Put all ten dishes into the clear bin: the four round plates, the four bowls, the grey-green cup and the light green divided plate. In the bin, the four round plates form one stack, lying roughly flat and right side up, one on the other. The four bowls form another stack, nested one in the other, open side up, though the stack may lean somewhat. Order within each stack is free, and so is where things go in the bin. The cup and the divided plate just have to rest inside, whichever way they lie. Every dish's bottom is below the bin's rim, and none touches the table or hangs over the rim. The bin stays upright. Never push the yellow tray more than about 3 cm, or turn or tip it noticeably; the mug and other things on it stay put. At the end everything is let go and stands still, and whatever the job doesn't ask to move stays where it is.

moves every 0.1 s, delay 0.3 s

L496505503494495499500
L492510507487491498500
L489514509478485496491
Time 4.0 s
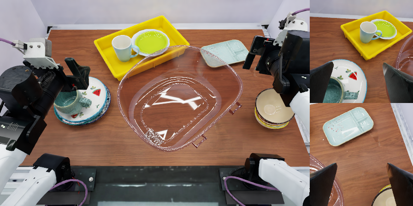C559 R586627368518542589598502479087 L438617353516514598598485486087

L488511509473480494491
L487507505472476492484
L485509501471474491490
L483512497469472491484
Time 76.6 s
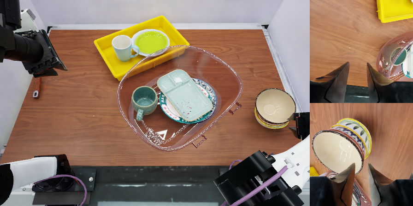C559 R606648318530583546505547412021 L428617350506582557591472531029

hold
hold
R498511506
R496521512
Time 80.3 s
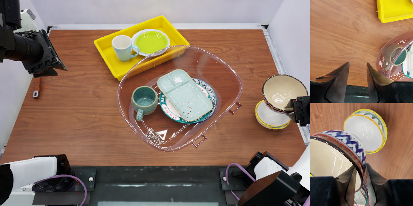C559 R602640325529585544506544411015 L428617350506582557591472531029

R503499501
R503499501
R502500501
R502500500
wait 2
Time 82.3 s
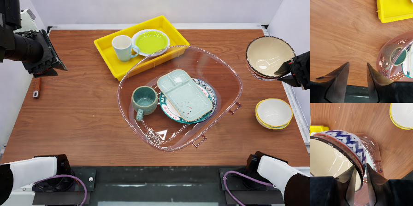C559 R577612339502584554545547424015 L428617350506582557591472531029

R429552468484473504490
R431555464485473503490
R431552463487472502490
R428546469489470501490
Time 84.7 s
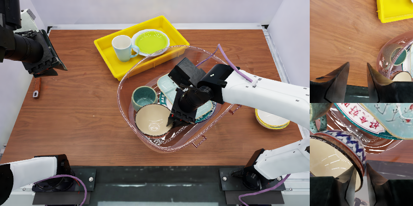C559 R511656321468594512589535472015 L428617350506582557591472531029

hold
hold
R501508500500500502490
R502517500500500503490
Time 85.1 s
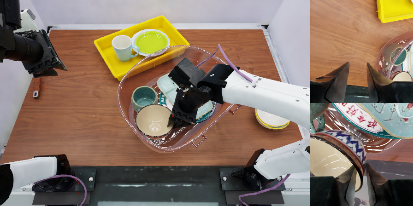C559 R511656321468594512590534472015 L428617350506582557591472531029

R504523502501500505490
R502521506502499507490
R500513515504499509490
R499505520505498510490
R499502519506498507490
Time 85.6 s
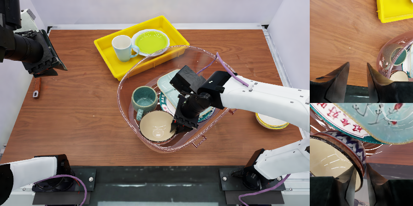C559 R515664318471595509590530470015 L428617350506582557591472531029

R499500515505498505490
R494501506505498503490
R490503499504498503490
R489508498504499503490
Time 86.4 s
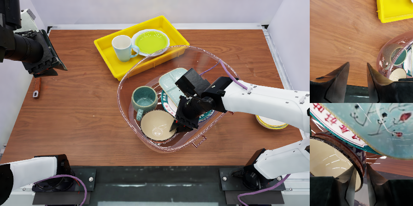C559 R513667321462592512587540472015 L428617350506582557591472531029

R503509499500500498512
R503509499500500497511
R504509498500500497500
R505509497499500497500
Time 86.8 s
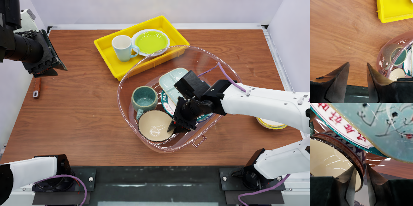C559 R511667321460591513586542472026 L428617350506582557591472531029

R505506498
R508489498
R510473498
R517452495
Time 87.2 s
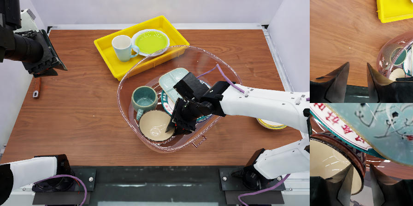C559 R512669320461591512587541472027 L428617350506582557591472531029

R520432494
R517444497
R516467495
R514492492497498495500
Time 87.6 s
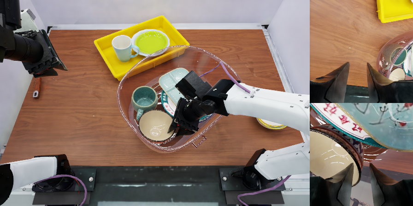C559 R513660319460591513587542472027 L428617350506582557591472531029

R512500493496498495500
R507497497498498497500
R505496499
R503495500
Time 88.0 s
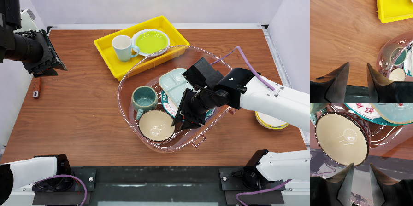C559 R516652318461591513587541472027 L428617350506582557591472531029

R501495501
R500497501
R500498501
R499498501
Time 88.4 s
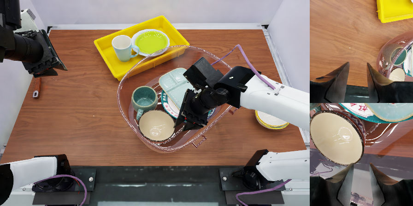C559 R517652318463592512588539472027 L428617350506582557591472531029

R499499501
hold
hold
hold
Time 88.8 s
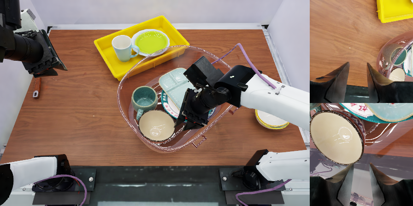C559 R518652318463592512588539473027 L428617350506582557591472531029

R508476509501504500500
R517452518501507500500
R539438530503517498500
R559440532503525495500
R582461517500530490500
R595476504498532487500
R600495492497534485500
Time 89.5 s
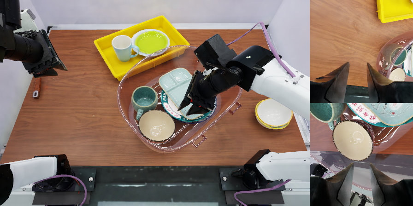C559 R524634330463590524581544462027 L428617350506582557591472531029

R601507486497535485500
R594522481495536485506
R588536478493537486506
R575542477491537488507
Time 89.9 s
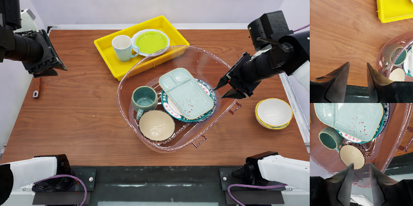C559 R554626334483591537563539433027 L428617350506582557591472531029

R565540479492538491500
R554533483495539492505
R549529487497541493500
R553533487499538494500
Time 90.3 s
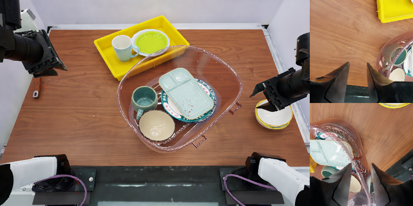C559 R579635327508594532534528410034 L428617350506582557591472531029

R560539484499535496500
R554543486500525496500
R541543491500512496500
R522530500501501496500
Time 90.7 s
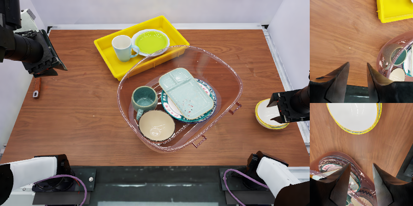C559 R594644322522595523497524403037 L428617350506582557591472531029

R512517505501497497500
R508507506502497498500
R504506505
R502506502
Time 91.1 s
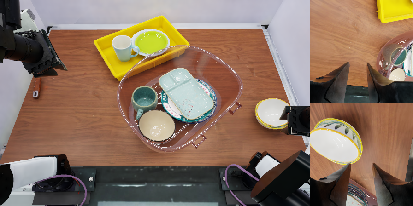C559 R603653318527595518485523404037 L428617350506582557591472531029

R501506502
R500506501
R499506500
R499503499
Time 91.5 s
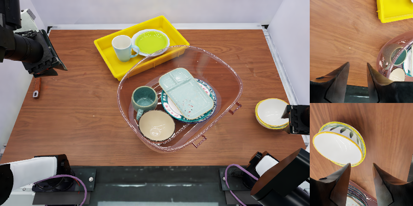C559 R605654320528594521487525404037 L428617350506582557591472531029

hold
hold
hold
R500514502
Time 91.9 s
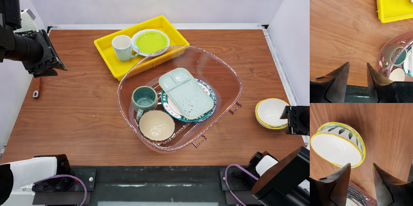C559 R605655320527594520487524404037 L428617350506582557591472531029

R500527505
R501536507
R503535511
R506527514502501497500
R507521515503502496500
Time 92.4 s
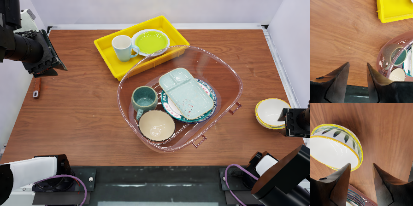C559 R604662319525595518487522403037 L428617350506582557591472531029

R506511511503502496500
R506504508502503497500
R506499505501503497500
R504499503500503498500
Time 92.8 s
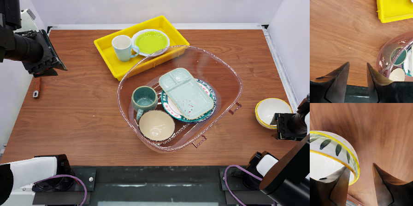C559 R604671321525595520489523403037 L428617350506582557591472531029

R503500502500502498462
R502499501500502498462
R502500501499502498476
R500501495497502500488
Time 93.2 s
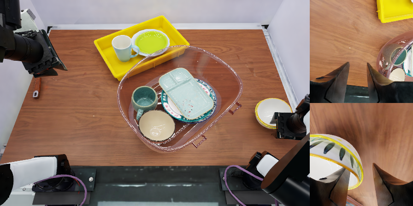C559 R605671323526594521488525404025 L428617350506582557591472531029

R500501494497502500488
R500501493496501500488
R499489494496501500490
R498477494496501500490
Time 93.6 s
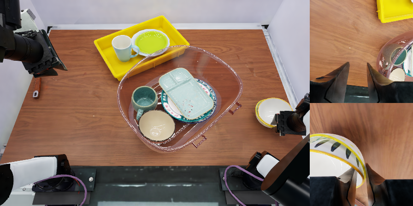C559 R605670324527593523488528405013 L428617350506582557591472531029

R497462494496501500490
R497450496
R494442502
R492439506503500498490
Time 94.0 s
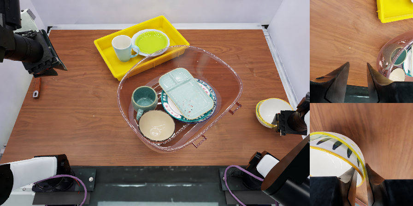C559 R605667322526595519486523404012 L428617350506582557591472531029

R492456504503501499490
R493473500
R496486498
R498488500
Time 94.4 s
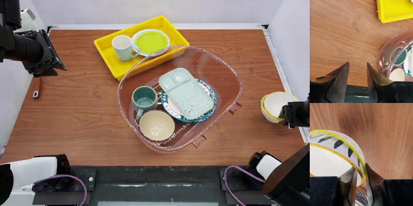C559 R603653324527594519489523403012 L428617350506582557591472531029

R501487504504501498490
R503487506505501497490
R503487507505501497490
R503489506504501497490
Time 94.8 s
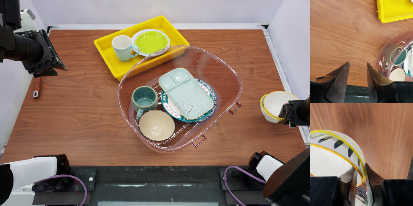C559 R602652322525596516487520403012 L428617350506582557591472531029

R502494504
R501499501
hold
hold
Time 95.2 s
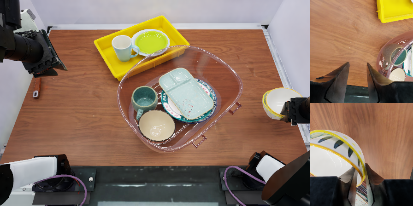C559 R602649323528594520487524404012 L428617350506582557591472531029

R499482502
R497463504
R490439513500488500490
R484429519499477501490
R473436519497466502490
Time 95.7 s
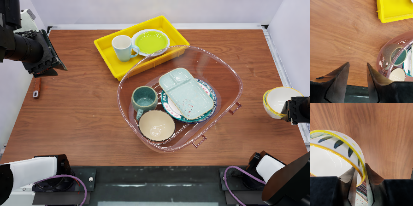C559 R602645324528594520487524404012 L428617350506582557591472531029

R463446517495460503490
R454463512495456503490
R450472509497454503490
R448484505498454503490
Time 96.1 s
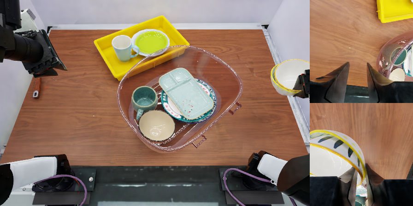C559 R599620333528591531510529405012 L428617350506582557591472531029

R448490503498454503490
R447498503498453502490
R447503503498453502490
R447509501497453502490
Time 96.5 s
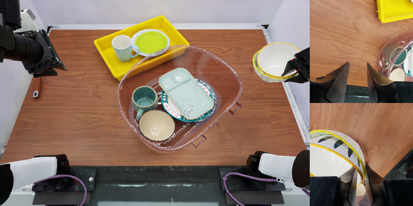C559 R585611336513591539549528418012 L428617350506582557591472531029

R448512500497454502490
R448516498495454502490
R448520498494454502490
R448525497493454502490
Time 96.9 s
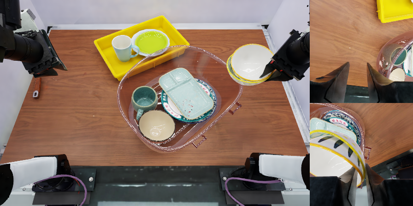C559 R570612337497592539580525446012 L428617350506582557591472531029

R447528497493454502490
R445530496494454502490
R443530495495454503490
R438531493496454504490
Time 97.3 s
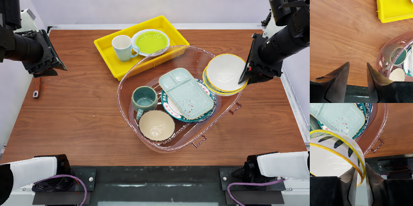C559 R555617335484594529596521484012 L428617350506582557591472531029

R436531492496454504490
R434529491496454504490
R433527490496454505490
R429530489496460505490
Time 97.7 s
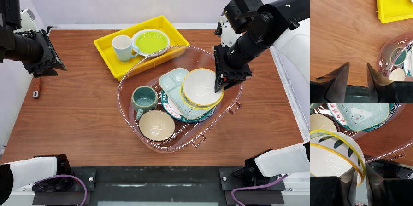C559 R539624334476596517595519526012 L428617350506582557591472531029

R423531490497466506490
R435540491498477507490
R450548493498487507490
R473546495497494506490
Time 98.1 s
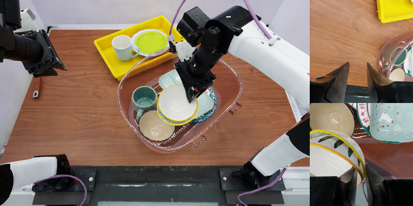C559 R519634331474597503578519560012 L428617350506582557591472531029

R488543496496497504490
R492536496496498503490
R493531495496498503490
R495526494495498503490
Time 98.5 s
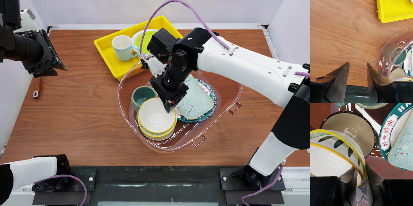C559 R508647330471596501570520568012 L428617350506582557591472531029

R496523494495498503490
R498518493495498502490
R498514491494498502490
R499511490494498501518
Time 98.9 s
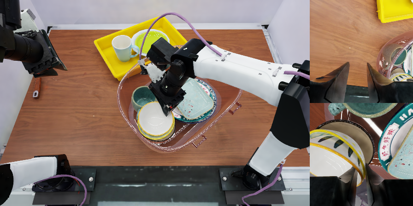C559 R507653331470595503570520569012 L428617350506582557591472531029

R499511490494498501518
R500511489494498501516
R502511489493498500500
R502511489493498500500
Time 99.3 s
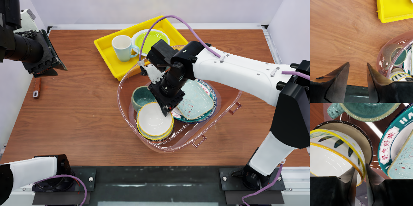C559 R506654332468595503570521569027 L428617350506582557591472531029

R502509489494498500500
R502507490494498499500
R505491493495499499500
R509474496497499499500
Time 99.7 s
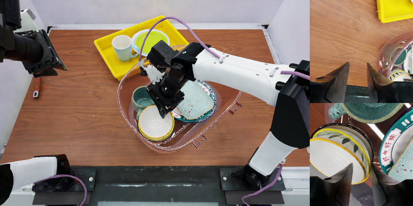C559 R506655331467595502569522569029 L428617350506582557591472531029

R515451497
R518431501
R515441502
R515460499
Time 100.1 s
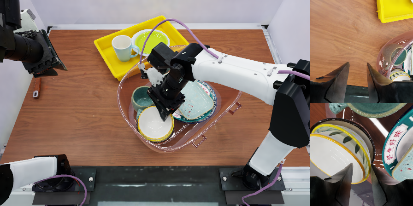C559 R507653329469595496569526568029 L428617350506582557591472531029

R517482497502499496500
R516490499502500496500
R513490503504500497500
R511490505505500498500
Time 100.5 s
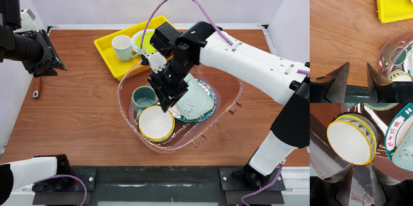C559 R507641329466594494568529568029 L428617350506582557591472531029

R509490506506500498500
R507490507506500499500
R504493507505500499500
R502498505503501499500
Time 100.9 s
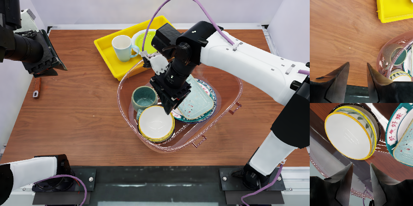C559 R509640328468594493568529568029 L428617350506582557591472531029

R501501503
R500503501
R499502500
R499502500
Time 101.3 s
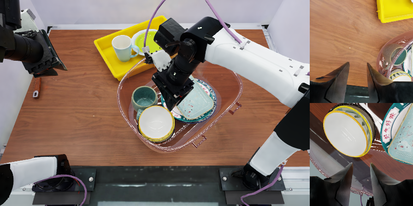C559 R511638330468595497568525569029 L428617350506582557591472531029

R499502499
R499502499
R499502499
R499502499
R499502500
R499502499
R499502499
R505487502
R511472503500501500500
R537468512504506501500
R560471518507509501500
R580477519509508500500
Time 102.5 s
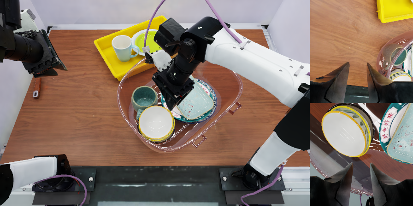C559 R511636330468595498569524568029 L428617350506582557591472531029

R586476518511504499500
R581477517512505497500
R578481517511509495500
R577482516509515494500
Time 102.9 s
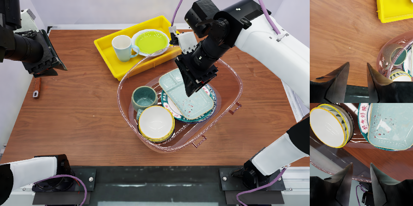C559 R532626339466593513578521559029 L428617350506582557591472531029

R578481518508519494500
R570480517505514495500
R562478516504506496500
R537486510501498497500
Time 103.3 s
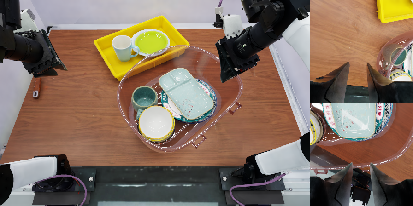C559 R557620346473592528589513544029 L428617350506582557591472531029

R516496503498494499500
R499502497497492500500
R495499497499494501500
R494498499500495502500
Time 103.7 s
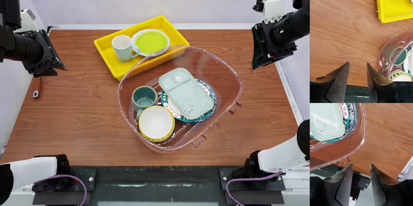C559 R574615351481592535594507534029 L428617350506582557591472531029

R495498499500495502500
R495498500500496502500
R496499500
R498500501
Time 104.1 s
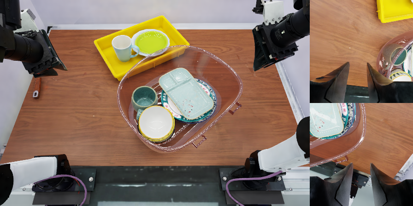C559 R573615350479592533593508537029 L428617350506582557591472531029

hold
hold
hold
hold
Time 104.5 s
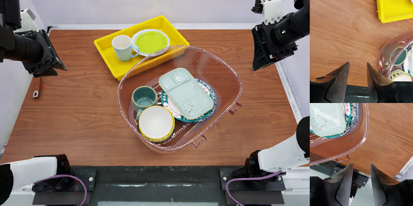C559 R573615350477592532592509539029 L428617350506582557591472531029

hold
hold
hold
hold
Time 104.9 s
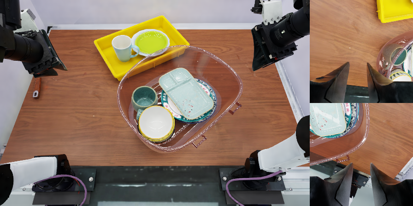C559 R573615350477592532591509539029 L428617350506582557591472531029

hold
hold
hold
hold
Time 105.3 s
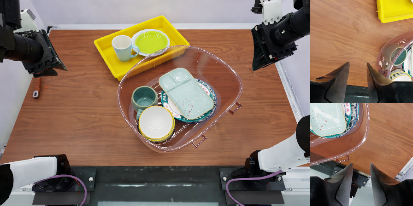C559 R573615350477592532591509539029 L428617350506582557591472531029

hold
hold
hold
hold
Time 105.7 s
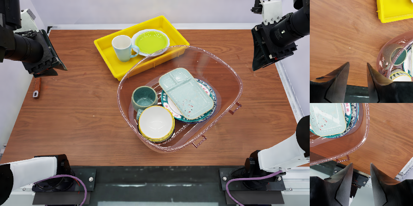C559 R573615350477592532591509539029 L428617350506582557591472531029

done
